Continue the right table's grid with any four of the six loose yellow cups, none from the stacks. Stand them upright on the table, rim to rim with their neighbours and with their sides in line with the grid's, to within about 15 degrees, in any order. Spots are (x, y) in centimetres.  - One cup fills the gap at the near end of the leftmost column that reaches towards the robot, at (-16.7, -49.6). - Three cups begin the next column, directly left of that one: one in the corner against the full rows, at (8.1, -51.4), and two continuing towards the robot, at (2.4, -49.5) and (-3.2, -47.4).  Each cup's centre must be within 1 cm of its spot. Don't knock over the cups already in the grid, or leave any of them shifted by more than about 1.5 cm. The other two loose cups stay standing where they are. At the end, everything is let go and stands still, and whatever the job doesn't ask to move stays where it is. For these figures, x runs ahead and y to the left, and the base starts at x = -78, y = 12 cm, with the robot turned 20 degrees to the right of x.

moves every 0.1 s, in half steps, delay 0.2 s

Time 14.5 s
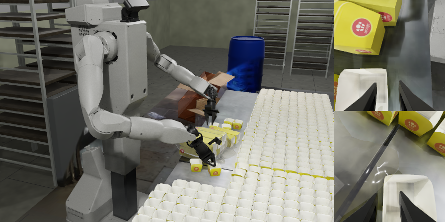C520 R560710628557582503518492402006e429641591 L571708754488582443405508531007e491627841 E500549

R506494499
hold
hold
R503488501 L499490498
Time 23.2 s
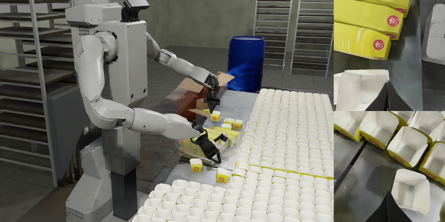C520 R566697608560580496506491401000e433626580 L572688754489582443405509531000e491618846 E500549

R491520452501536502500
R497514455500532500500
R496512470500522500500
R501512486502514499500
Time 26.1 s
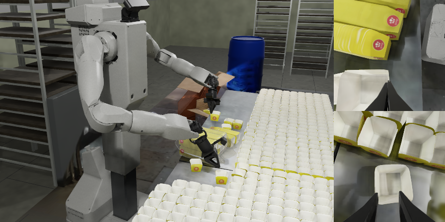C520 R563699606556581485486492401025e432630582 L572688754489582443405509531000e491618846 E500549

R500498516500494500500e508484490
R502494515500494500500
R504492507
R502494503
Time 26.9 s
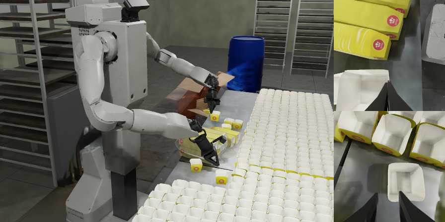C520 R563699610556582488491492401025e433628581 L572688754489582443405509531000e491618846 E500549

hold
R519512496
R534522491
R526522485
R521520500
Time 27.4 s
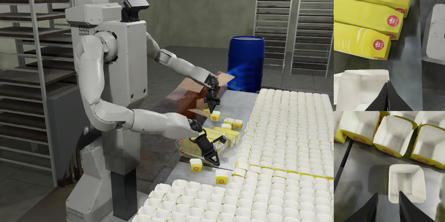C520 R565701608556582488491491401025e434628582 L572688754489582443405509531000e491618846 E500549

R515524503
R512530497
R510526497
R506516499
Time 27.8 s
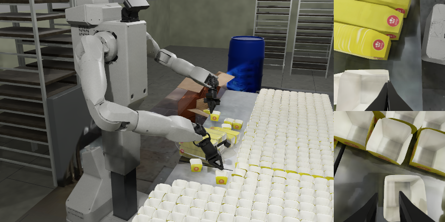C520 R569704608556582488491491401025e438629584 L572688754489582443405509531000e491618846 E500549

R503514498
R503516501
R503518498
R503514501
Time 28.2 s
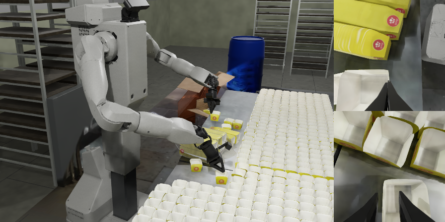C520 R570706607556582488491491401025e439630585 L572688754489582443405509531000e491618846 E500549

R503512501
R502514499
R500512500500498500474
R500508500500498500474
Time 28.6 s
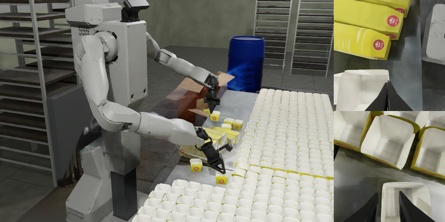C520 R571708607557582488491491401019e440630586 L572688754489582443405509531000e491618846 E500549

R500504500500500500487
R499504498
R497504499
R498504501
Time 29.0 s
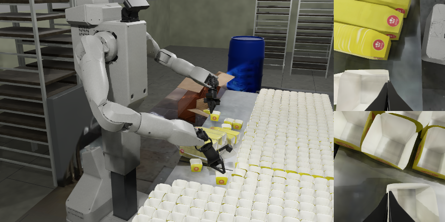C520 R571709607557581489492492401001e440630586 L572688754489582443405509531000e491618846 E500549

R497504499
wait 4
R500494500
R500484500
R494482478500512500499
R485484458500522500499
R484490449500524500499
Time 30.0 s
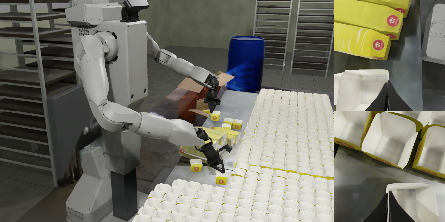C520 R570708608556582487490492401001e440631586 L572688754489582443405509531000e491618846 E500549

R481500451500520500499
R483508463500516500499
R487510482501510502499
R491506484501508502499
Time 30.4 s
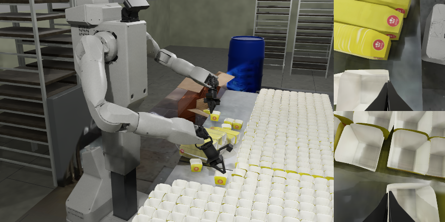C520 R568705598554581479475491404001e438631585 L572688754489582443405509531000e491618846 E500549

R495502480500508500499
R494502478499506498499
R494502478500506500499
R491504480500506500499
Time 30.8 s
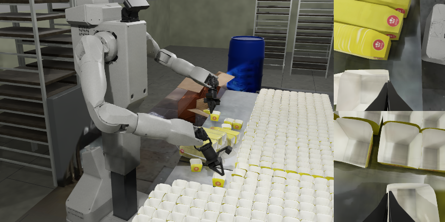C520 R568705596553581477472491405001e437632585 L572688754489582443405509531000e491618846 E500549

R493504481500506500499
R493502481500506500499
R495502487
R498502492e493508504
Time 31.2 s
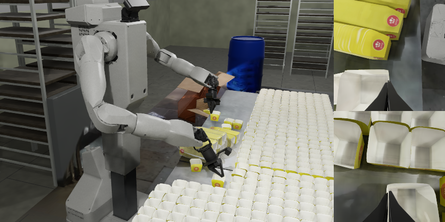C520 R566706593552581475468491406001e436632585 L572688754489582443405509531000e491618846 E500549

R499502494e494508506
R496506498
R496504500
R497504499
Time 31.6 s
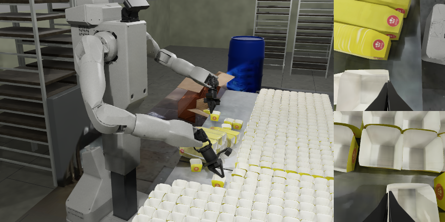C520 R567705592553581474467492406001e435633585 L572688754489582443405509531000e491618846 E500549

hold
hold
R500502496 L493490472
R502504492 L488478444
R502506487 L484470426
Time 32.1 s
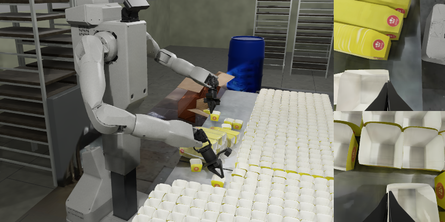C520 R566706592552581474467491406001e435633585 L571688754489582444405508530000e492619846 E500549

R501504490 L501470451
R503502489 L505470453
R505504488 L496470442
R503506482 L491468429
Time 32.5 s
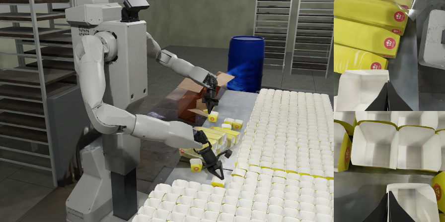C520 R566707589552581474467492406001e435633585 L568684742488582444405507531000e495620844 E500549

R502504487 L498470450
R503502489 L502470452
R503504489 L496472442
R504506484 L490472427
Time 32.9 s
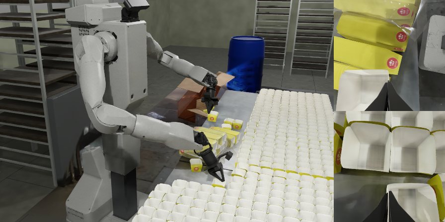C520 R566708587552581474466491406001e435632585 L566679733488582444405507531000e499622841 E500549

R503504489 L500470449495502496500
R502502492 L505474449497500495500
R502502496 L497482439
R503502494 L489480423
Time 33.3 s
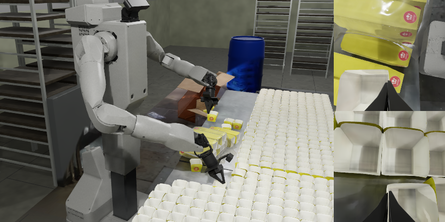C520 R567709584552582474466491406001e436632585 L563676721487582444405507531000e503626836 E500549

R504502495 L501474446495502496500
R503500498 L504480447495502496500
R503502498 L498490437
R501502497 L486494420
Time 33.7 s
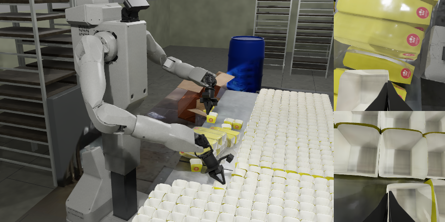C520 R567709583552582474466491406001e436632585 L561674710488582444406508532000e506632829 E500549

L496488446
R501502497 L502486448
L499492438
L489494418
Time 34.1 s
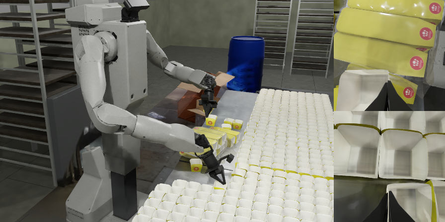C520 R567709583552582474466491406001e436632585 L559674701488582443405508532000e509637822 E500549

L494490443
R499502498500500500526 L500488444
R499502498500500500526 L499492438
R499502498500500500519 L490494420
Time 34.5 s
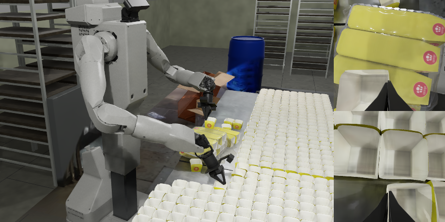C520 R567709583552582474466491406007e436632585 L556673689488581443406508532000e512642813 E500549

L494490443
R499494503 L498488445
R499490503 L499494438
R499486503 L490496420
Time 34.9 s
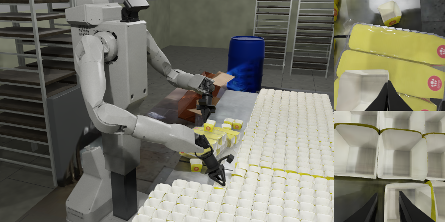C520 R567709583552582474466491406025e436632585 L554674677488582443406508532000e514647803 E500549

R500488504 L492490442
R498476508 L495488445
R495462507 L499494438501500497500
R494448506 L493494421
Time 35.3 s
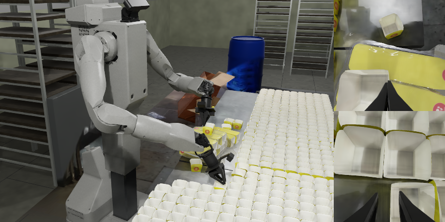C520 R567708585551582474467491406025e436631585 L551673667487581443406508532000e516650794 E500549

R497464499 L493488441
R477470481500496500500 L496488446e498520445
R455470471500492500500 L496496438e498520437
R439462452500492500500 L487496419
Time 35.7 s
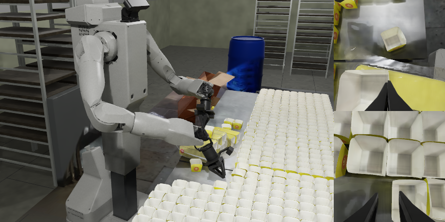C520 R566700585552581475468492406025e432629581 L549673656487582444406509533000e518653784 E500549

R457476458 L486490441
R457484462498492501500 L495492445
R448484463500482500500 L499500438
R439482467500476500500 L491504422
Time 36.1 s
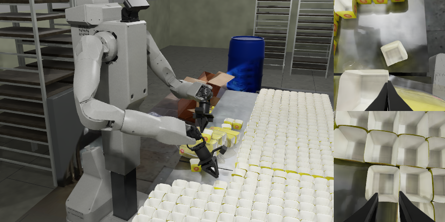C520 R555695577554581479475492404025e421622574 L546674643487582444406508533000e518656772 E500549

R456486461498488501500 L486496441e488516440
R454488450496492500500 L491502445497502499500e483516443
R448492459500484500500 L494514439
R437494460500478500500 L488526428
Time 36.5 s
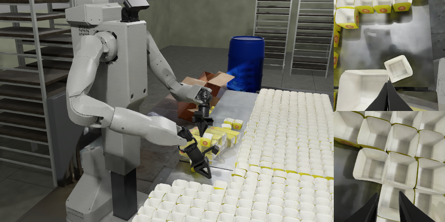C520 R546693570556582485487491401025e412616570 L545675632487581443406508533000e517658761 E500549

R458494469500488500500 L485514446
R456488456497490499500 L491512450
R450490462499482498500 L498524445e474512444
R439490455499480498500 L495534433e467512432
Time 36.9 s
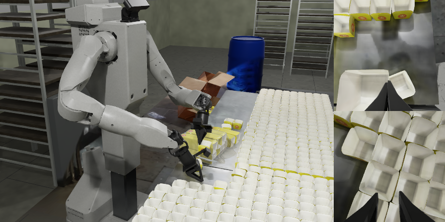C520 R537693565557582491497491400025e404611567 L541680623485581444406507534000e514660753 E500549

R456492465500490500500 L483518447
R455490459498490501500 L485520451
R452490461500482500500 L492530447
R441490456499478498500 L492540435
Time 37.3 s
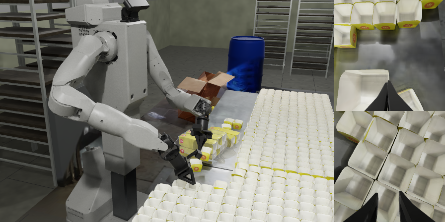C520 R527692558558582499511492401025e396605565 L540686613486581443406508534000e509661742 E500549

R458494464497488499500 L487518450
R452494454498490501500 L489516451e472502449
R448492459500484500500 L496528446e468500442
R442492457499482498500 L491538438
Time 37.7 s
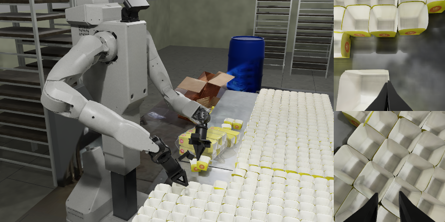C520 R519691553557582505521491403025e390601564 L538692605486582444406508534000e506661735 E500549

R458494469499488498500 L481526453
R479496475 L490520464
R496496493 L501520469
R503496501 L506518471
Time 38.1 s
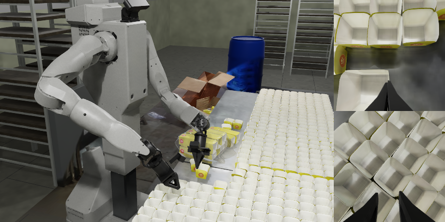C520 R510691546557581510529491405025e386598564 L535699596485581444406507534000e502661727 E500549

R503498505 L501514474
R503498505 L500510477
R503498505 L502506480
R503498505 L501504483
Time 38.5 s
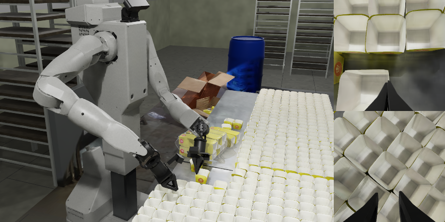C520 R510690545557582509529490405025e385597564 L536703592486581444406507534000e500660723 E500549

R503498505 L503504485
R503498505 L504506484
R502498503 L504506484
L502500487
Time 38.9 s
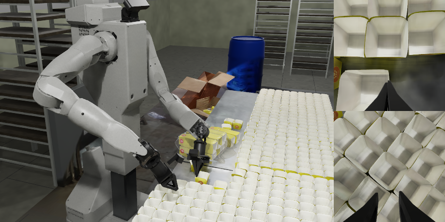C520 R510690546557581509529491405025e385597564 L535705590486581444406507534000e500660721 E500549

L502494492
L503494494
L506494494
L504494495
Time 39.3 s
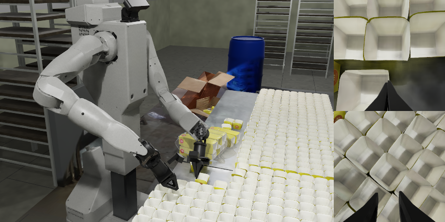C520 R510690546557581510529491405025e385597564 L535706589486581444406507534000e499659719 E500549

L504494495
L504494495
L504494495
L504494495
L504494495
L502496496
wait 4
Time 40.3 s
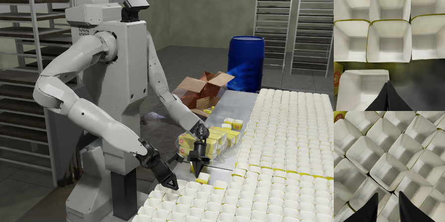C520 R510690546557581510529491405025e385597564 L536705589486581443406508534000e500659718 E500549

L507502496
L513504490
L520506486
L522504482
L520504483
L519504484e524482486
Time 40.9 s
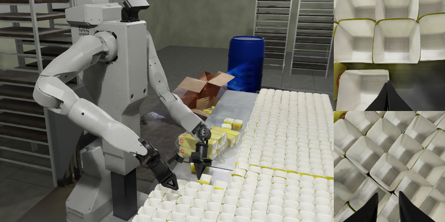C520 R510690546557581510529491405025e385597564 L539707587487581443406508534000e501657716 E500549

L513504487e524484490
L511502491
L513504499
L506506499
